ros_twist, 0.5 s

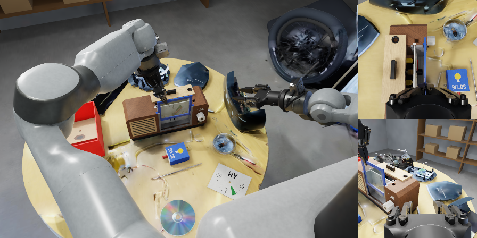R 549 -229 194, 76 47 -45, 56 -82 9, 46. L 598 35 193, -2 -26 -96, -100 7 0, 4. Camera -6 195 891, 58 -20 -79, -33 -94 0

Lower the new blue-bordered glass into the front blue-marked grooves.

right_twist: {linear: {x: 0.000, y: 0.000, z: 0.000}, angular: {x: 0.00, y: 0.00, z: 0.00}}
right_gripper: {position: 0.046}
left_twist: {linear: {x: 0.000, y: 0.000, z: -0.092}, angular: {x: 0.00, y: 0.00, z: 0.00}}
left_gripper: {position: 0.000}
